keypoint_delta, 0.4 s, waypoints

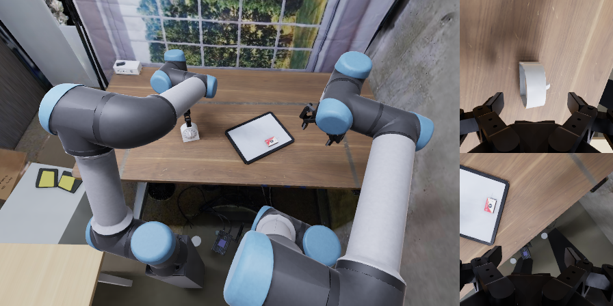R 297 656 475, 2 100 3, 71 1 -70, 85. L -176 867 705, 7 96 -27, 24 -28 -93, 85. Camera 981, 1 85 52, 100 -2 0

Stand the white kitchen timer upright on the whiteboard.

R500500500 L501530487492510533509490467
